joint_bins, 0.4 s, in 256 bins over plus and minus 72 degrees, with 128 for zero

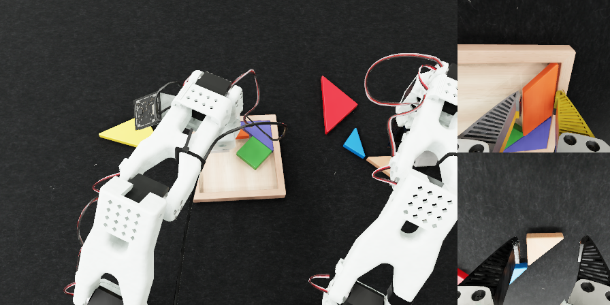R joints 28 46 -42 89 -145, 218 -241 27, -3 3 -100, -100 -7 3, 41. L joints 20 38 -27 69 32, 267 -7 24, 18 -7 -98, 98 6 17, 23. Camera -17 5 540, 43 -4 -90, -2 -100 3

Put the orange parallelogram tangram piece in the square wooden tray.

128 128 128 128 128 92 129 128 128 124 128 50
